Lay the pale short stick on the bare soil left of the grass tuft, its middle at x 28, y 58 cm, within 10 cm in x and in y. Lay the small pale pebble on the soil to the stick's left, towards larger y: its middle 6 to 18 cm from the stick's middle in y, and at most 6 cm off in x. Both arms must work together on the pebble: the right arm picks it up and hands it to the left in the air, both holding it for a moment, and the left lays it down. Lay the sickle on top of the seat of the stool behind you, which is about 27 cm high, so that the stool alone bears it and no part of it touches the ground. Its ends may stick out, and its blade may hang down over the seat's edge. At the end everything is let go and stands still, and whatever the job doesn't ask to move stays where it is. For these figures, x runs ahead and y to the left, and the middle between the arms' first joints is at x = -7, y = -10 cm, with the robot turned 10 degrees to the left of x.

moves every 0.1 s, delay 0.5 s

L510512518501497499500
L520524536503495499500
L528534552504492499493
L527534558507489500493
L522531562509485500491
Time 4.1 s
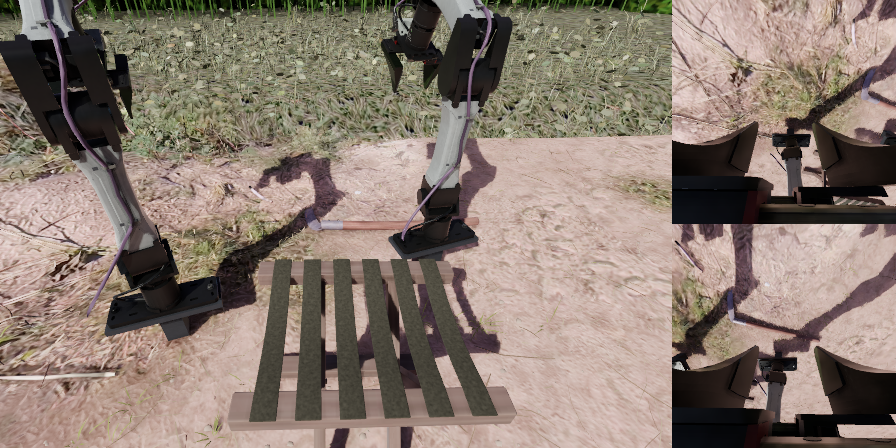C536 R548563488486590542595500531087 L380561429484589543594500535087

L521532564509484500500
L521532566509484500494
L523533565509484500500
L523533565509484500493
L524533564509484500495
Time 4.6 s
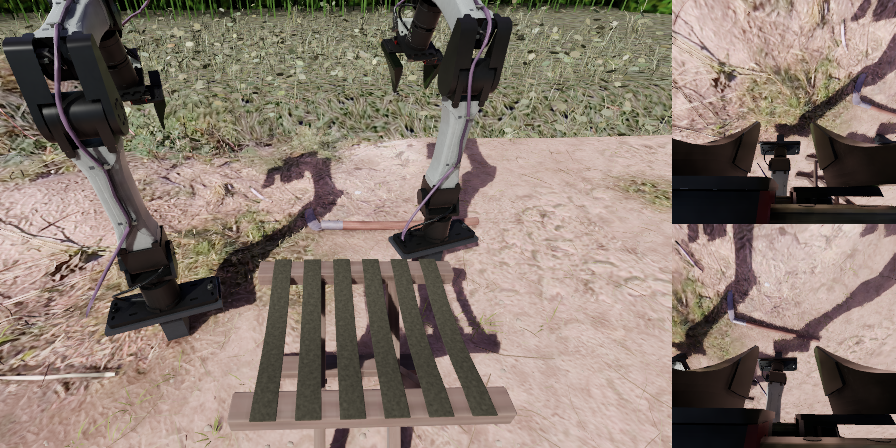C536 R548563488486590542595500531087 L393575444486589543593497537079

L524533563509485500493
L524531564510485500500
L524525567512485500494
L525521570513485500500
L526520569513486500494
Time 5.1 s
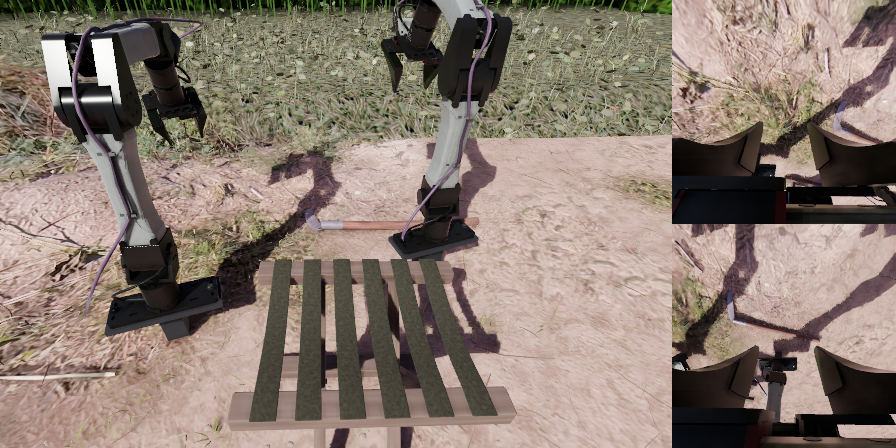C536 R548563488486590542595500531087 L405591467482588544587493548068

L527523567512486500495
L526528563510487500493
L525531561508487500495
L522541551505488500495
L518550540501489501500
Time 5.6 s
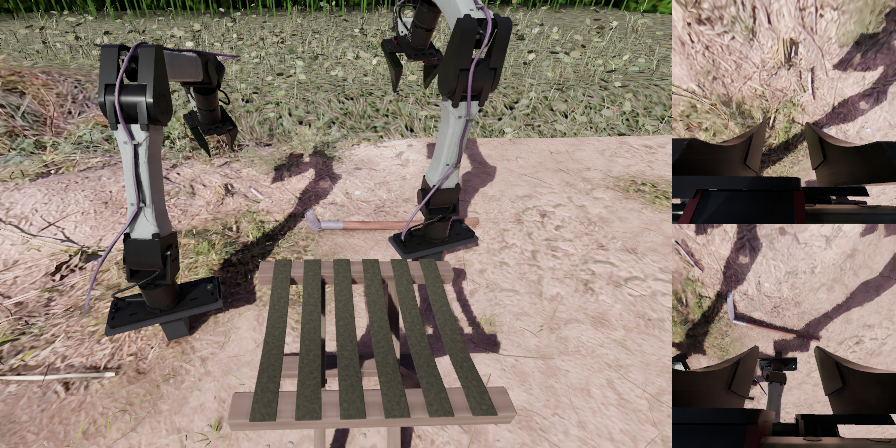C536 R548563488486590542595500531087 L417607489477586546580490559060

L510552519496491502500
L503550505492493503500
L498538495492495504500
L497526495493496504500
L498515495495497503500
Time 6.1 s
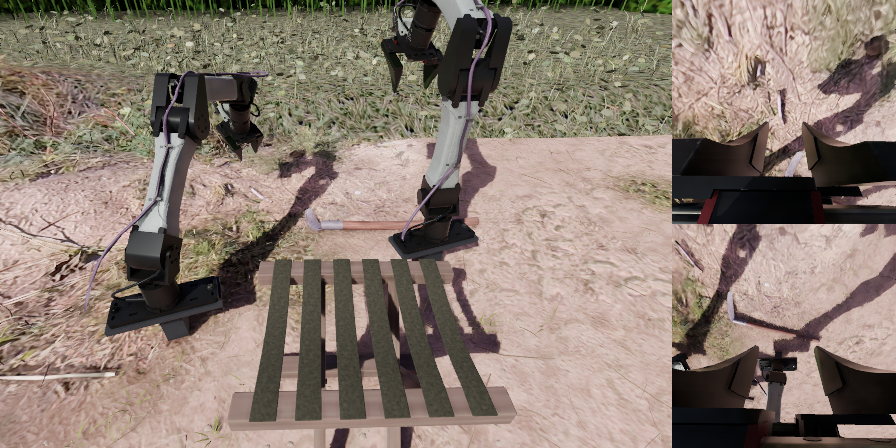C536 R548563488486590542595500531087 L428624512474582550573483566051

L498511496497497503500
L498508493496498503500
L498507493496498503500
L498507493496498503500
L498507494497498503500
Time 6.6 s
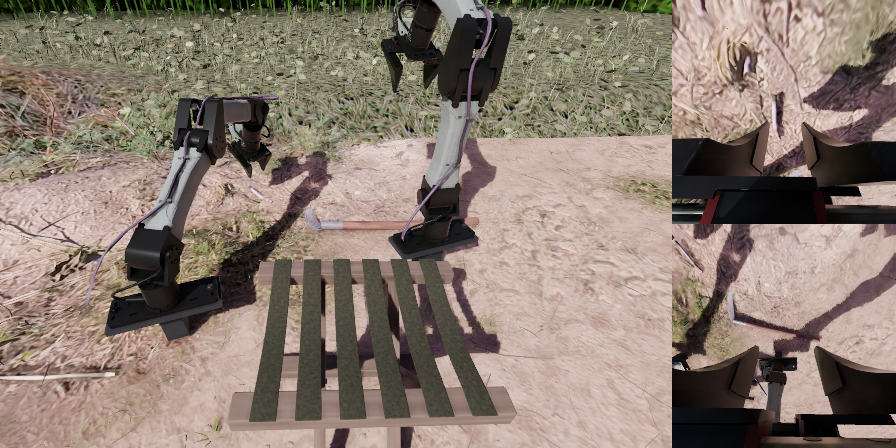C536 R548563488486590542595500531087 L430639515471585544570488570051

L499506494497499503500
L499506494497499503500
L499506494497499503500
L498506494497499503500
L499506494497499503500
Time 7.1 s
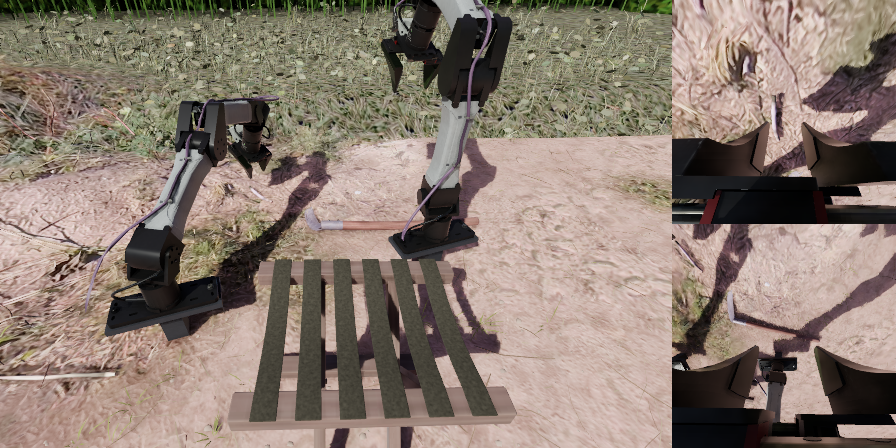C536 R548563488486590542595500531087 L430639515471585543569488571051

L499506494497499503500
L499506494497499503500
L499506494497499503500
L499506494497499503500
L499506495497499503500
L499505496498499502500
L499503498
L498500499
L498500499
L501514493496500500500
L504528487493502500500
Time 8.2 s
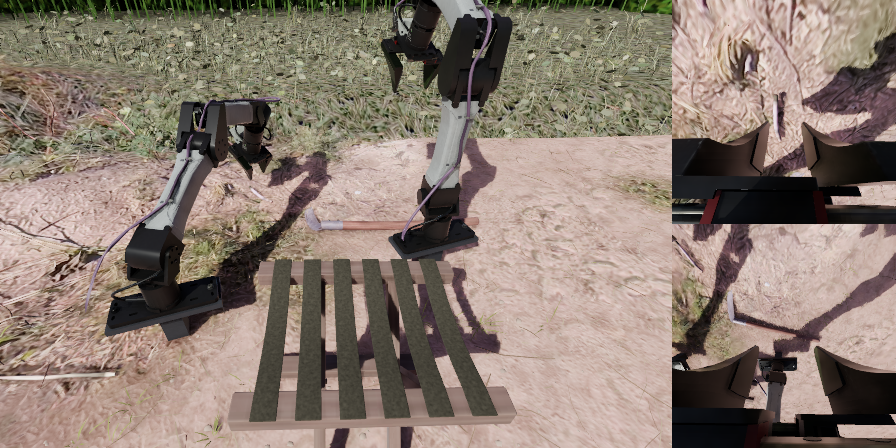C536 R548563488486590542595500531087 L430641514468586541569491571051

L507541482491503500500
L507538482491503500500
L505536487493502499500
L503530492495501499500
L501526494496501499500
L500527493496501499500
L500528493495501499500
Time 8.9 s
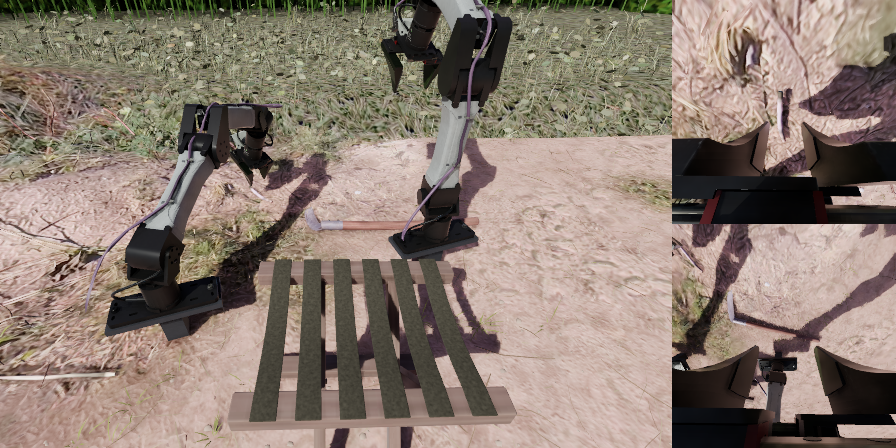C536 R548563488486590542595500531087 L431648509467588535570498571051

L500527492495501499500
L501522494496501499500
L500526492496501499500
L500530491495501499500
L500531490494501499500
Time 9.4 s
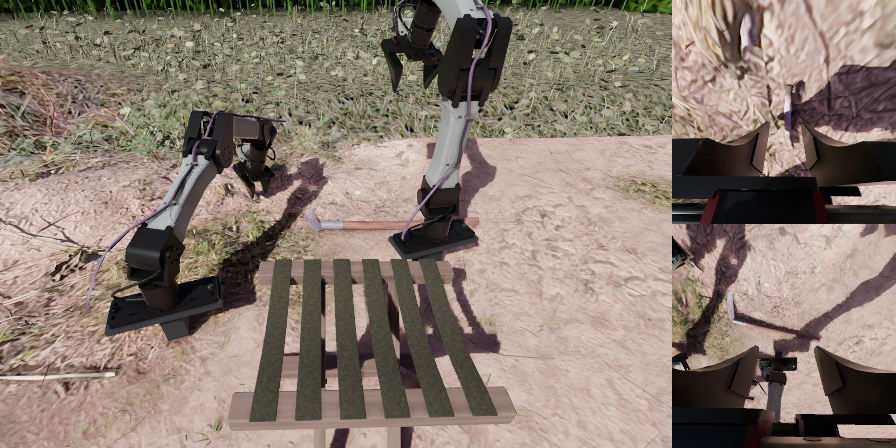C536 R548563488486590542595500531087 L431657506466589530570503571051

L500528491495501499500
L500525492496501499500
L500522493496501499500
L501519495497501498500
L501517496497501498500
L501516496
L501516496
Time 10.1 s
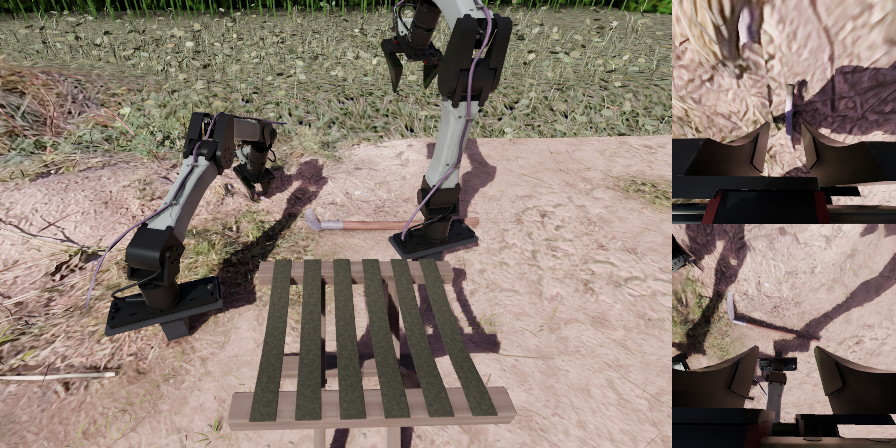C536 R548563488486590542595500531087 L431657506466589530570503571050

L501516496
L501516496
L501516496
L501516496
L501516496
L501516496
L501516496
L501516496
L501516496
L501516496
L501516496
L501516496
L500513496498500499492
L499511496498500500492
L498511495498500501460
L497510494497500501460
L497508495497500501472
L497505496498500501490
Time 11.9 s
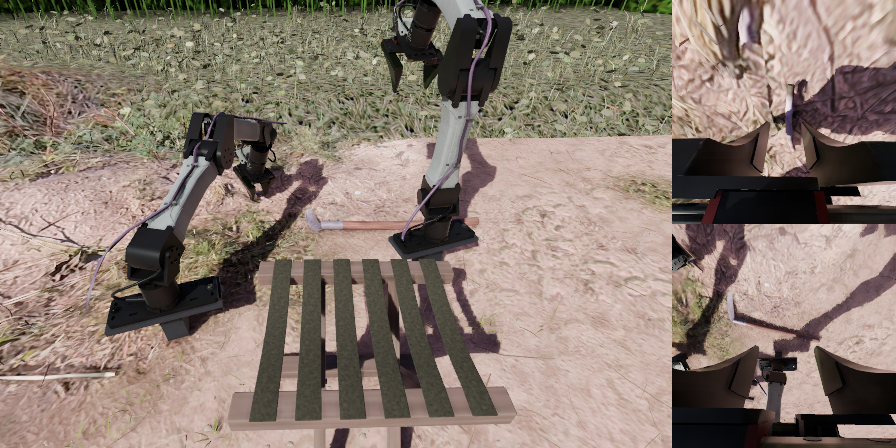C536 R548563488486590542595500531087 L431657506467589530570503571048

L498501497499500501491
L498498499500500500491
L499486502502500500491
L499475506504500500491
L500457511508500499491
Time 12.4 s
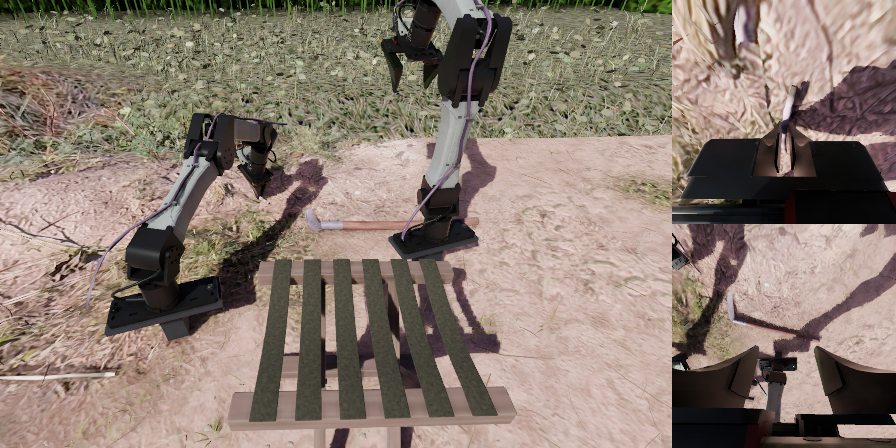C536 R548563488486590542595500531087 L431658507467589530570502571010

L501440516511500498491
L502422519515500498491
L502406522518500497491
L502416519516500497491
L500437512512500498491
L499470504505500500491
L498493499500500500491
L498494499
L498493499
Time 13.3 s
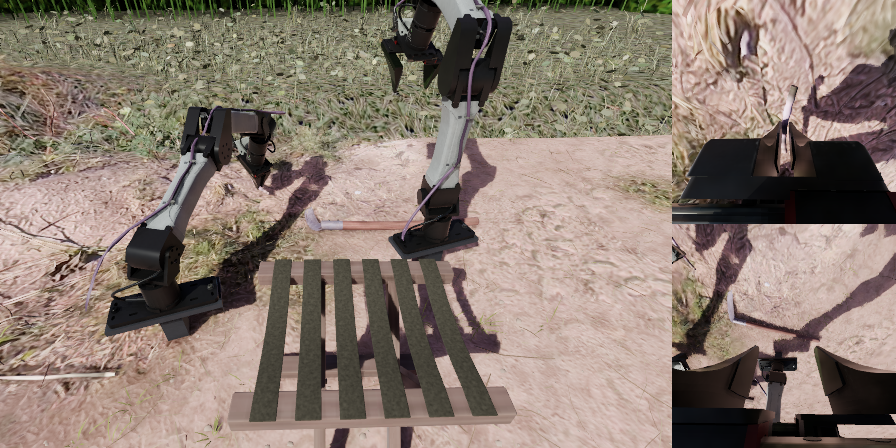C536 R548563488486590542595500531087 L432643511469587539570494571010

L498493499
L498493500
L498493500
L498493500
L498493500
L498493500
L498493500
L498493500
L498493501
L499493501
L500493501
R494511505501494500500 L482483491
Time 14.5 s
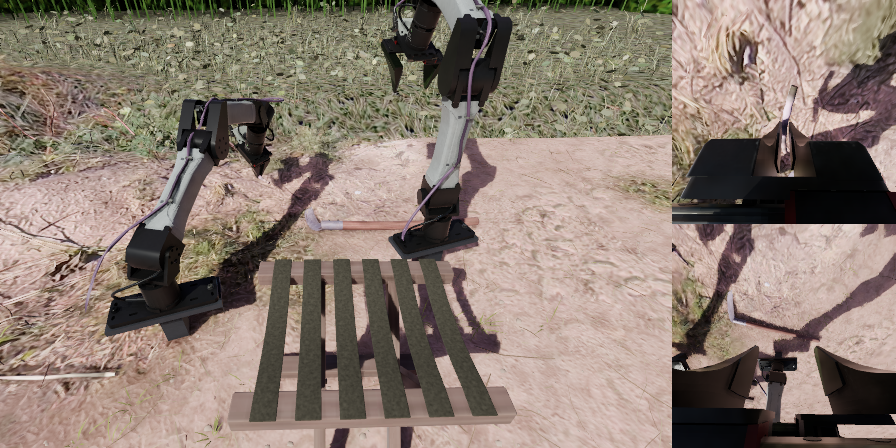C536 R548563488486590542595500531087 L432640512469586541570492571010

R488523511502487499500 L464472482
R483532515504482499500 L450461474
R477530519507477500500 L440441484509500499491
R475524521511476501494 L437436491513502498491
R474521523512475502494 L440444491512504499491
R474521523512475503494 L443461487509507499491
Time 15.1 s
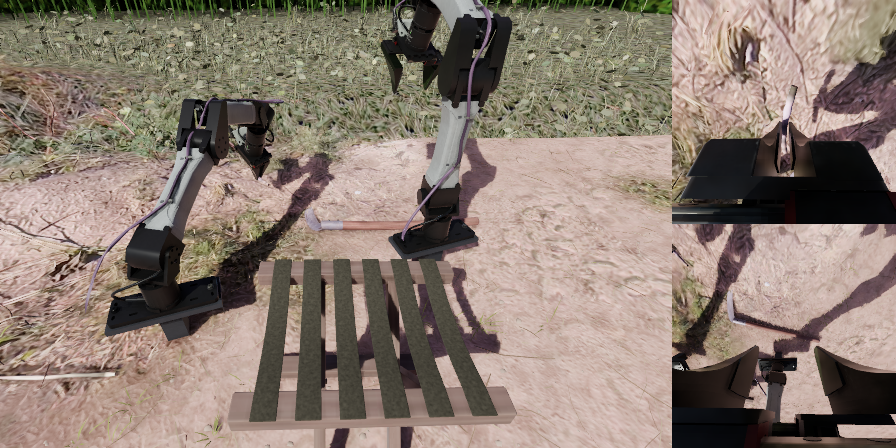C536 R547567488486591540595500533087 L430644505468588534571498571010

R474522523512474503500 L443474484507508500491
R473524523511474502500 L441481482505510500491
R472526523511473502500 L439481483506510501491
R471528524510473502495 L438479485507511501491
R472532525508474502495 L439478485508511502491
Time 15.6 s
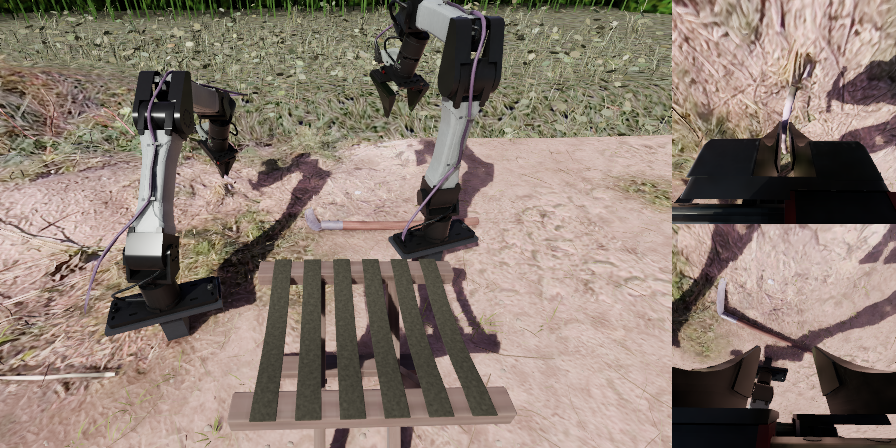C536 R541582494479591536584498555081 L404630495467588535569497573010

R471534525507474502495 L440477486508512502491
R471533523508474502500 L440478485508512503491
R471533522508473502500 L439479484507512503491
R471533521508473502500 L438480483507512503491
R470533521507473502500 L438480483507513503491
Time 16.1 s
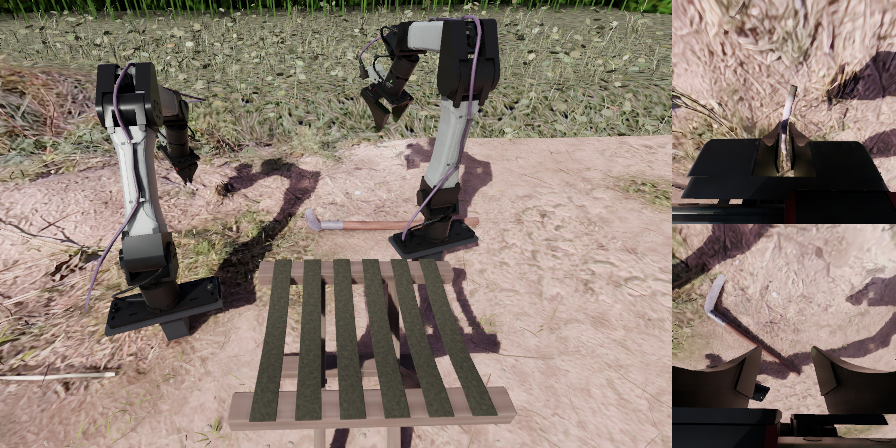C536 R534594500469588535565493575075 L378631483469589532572500569010

R470534520507473502500 L438480484507513504491
R471535518507473502494 L436481487507513505491
R471536517506473502494 L435483489506513505491
R472541515505473502493 L437499489504513503491
R472545514503473502500 L442517485500512501491
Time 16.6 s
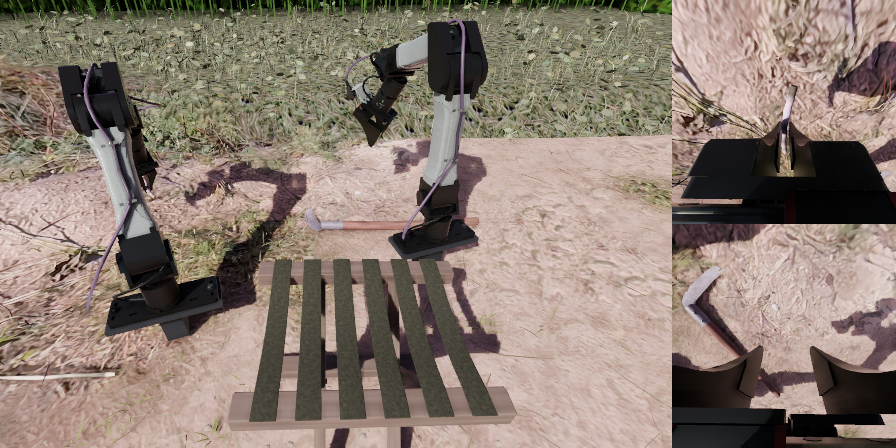C536 R527609508461587530542488590073 L352631472471590533576501565010

R474548511501475502500 L456540488498511498491
R475549509500477502500 L466552494497510497491
R479540507499482502500 L479559504498509497491
R482532505499487503500 L485560512500507498491
R485521503499491503500 L489544513503505500491
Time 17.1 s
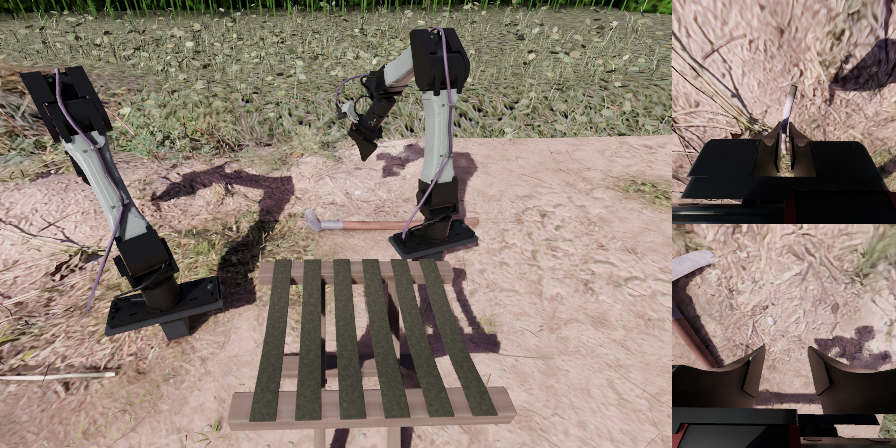C536 R520625513455587520515486598065 L325628465469587539581503559010

R487515502499493503500 L489526514506504503491
R487509502499494503500 L488511514507503504491
R500500500500500500500 L500500500500500500491
R500500500 L500500500
L502500500
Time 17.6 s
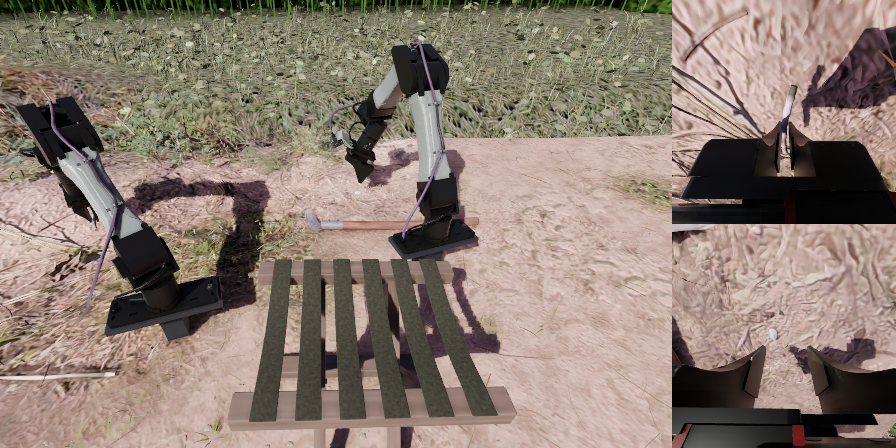C536 R517644513455589506498492600065 L318655461478593531584502554010

hold
R500500498
R500500497
R500500496
R500500496
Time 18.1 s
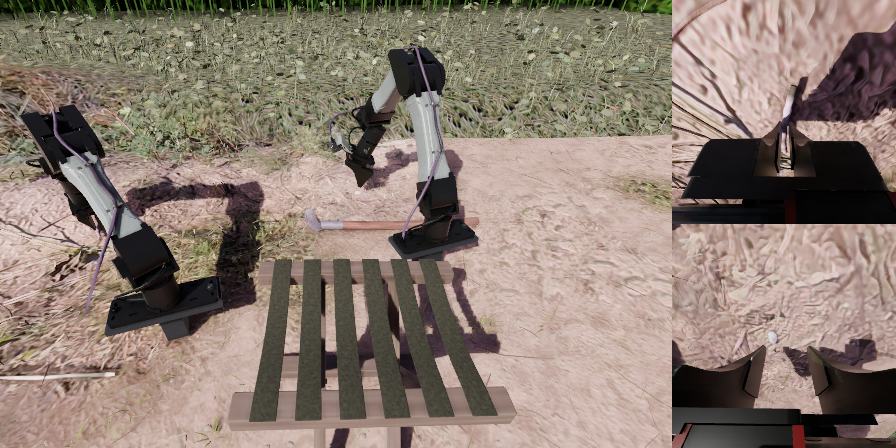C536 R517647514455589506496492600065 L318657461478593530584502554010

R500500496
R500500497
R500499497
R500499497
R500499497
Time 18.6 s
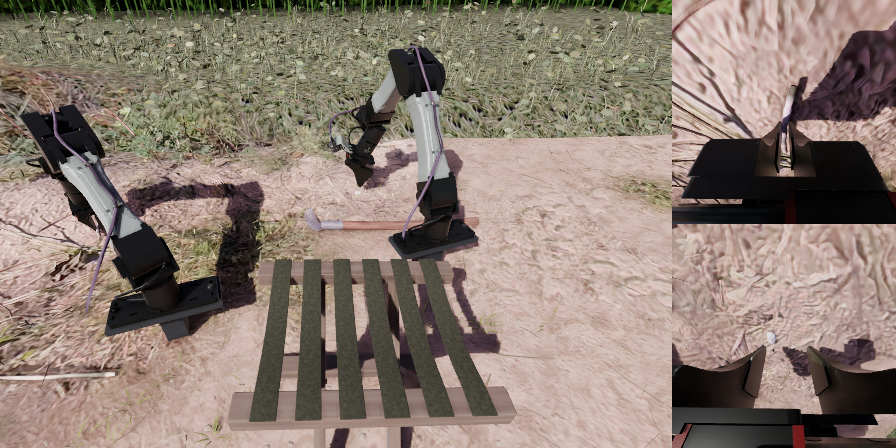C536 R517647514455589506496491600065 L318657461479593530584502554010

R500499497
R500499497
R498511488495498499476 L500500500500500500507
R497520481492497498476
R496522479492497498485
R498527478491497497500 L500498500500500500515
R500529479490498497500 L500497500500500500515
R501527483491499497500 L500495500500500500526
R502525484492499497500 L500494500500500500516
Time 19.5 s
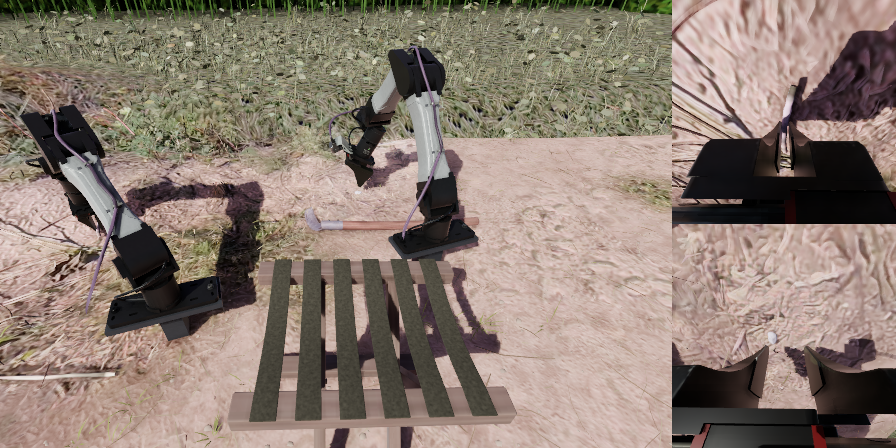C536 R517647513455589505496492600042 L318657461479593530584502554010

R501522486493499498500 L500495500500500500510
R501521486493499498500 L500495500
R501518487494499498500 L500496500
R501518487494499498500 L500496500
R501521486493499498500 L500496501
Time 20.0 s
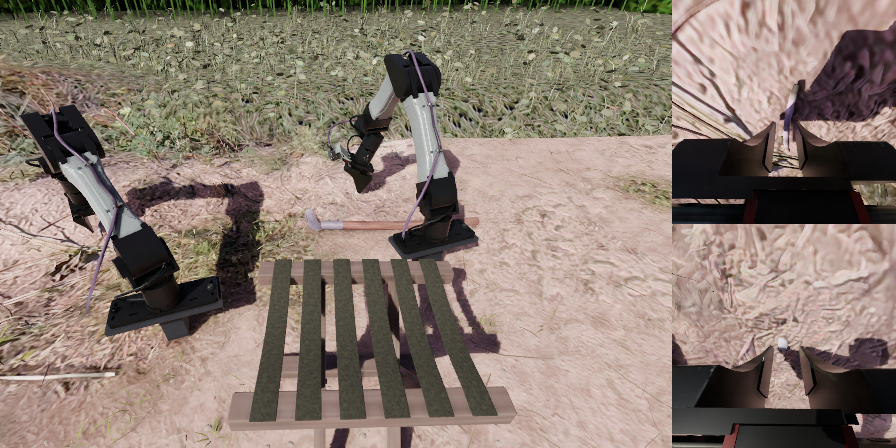C536 R517654509458591498494499600041 L318657461479593530584502554040

R502521485493499498500 L500496500
R501519487494499498500 L500496500
R500516488494499498500 L499496500
R501516488494499498500 L500496500
R501516488494499498500 L500496501
R500516489495499498500 L500496501
R500516489495499498500 L499496500
R500516489495499498500 L499496500
R500516489494499498500 L500496500
R501516488494499498500 L500496501
R500516489494499498500 L500496500
R500516489495499498500 L500496500
R500516489495499498500 L500496500
R500516489495499498500 L500496500
R500516489494499498500 L500496500
R501516488494499498500 L500496500
R501512491496499499492 L500498500
R501507493497500499492 L500500500
R501507493497500499462
R501507493497499499466
R501506495498499499483
R501504495498499499485
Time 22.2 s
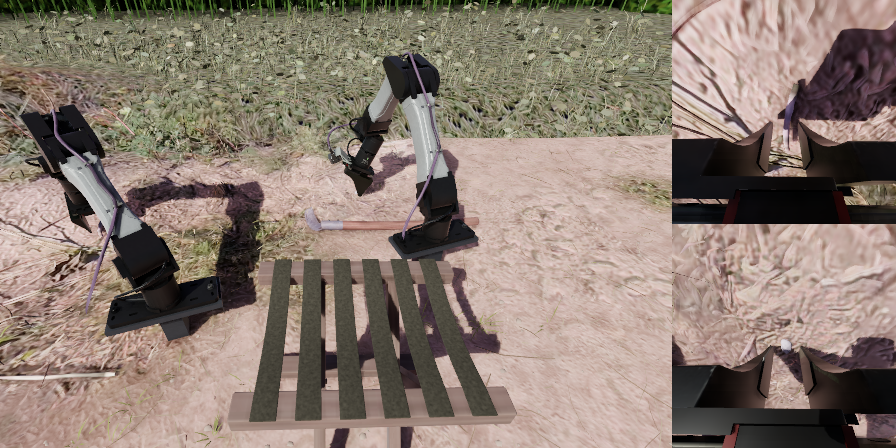C536 R517655508458591497495501600038 L318657461479593530584502554040

R500502497499499499485 L497488503502500501500
R500500498500499500485 L494477505504500503500
R498491502502499501490 L491460509506500506500
R497483506505499501490 L488442513509500509500
R495470510508499503490 L485425516511500511500
